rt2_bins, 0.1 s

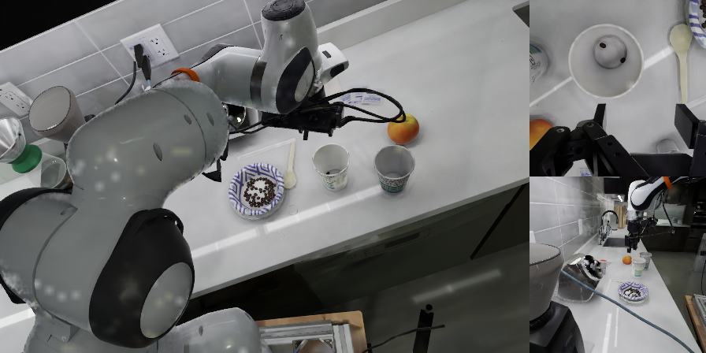R 472 -247 179, 0 -1 -100, 34 94 -1, 67. Camera -46 -298 925, 48 20 -85, -5 -97 -26

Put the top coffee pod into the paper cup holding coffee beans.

0 138 130 127 128 128 131 64
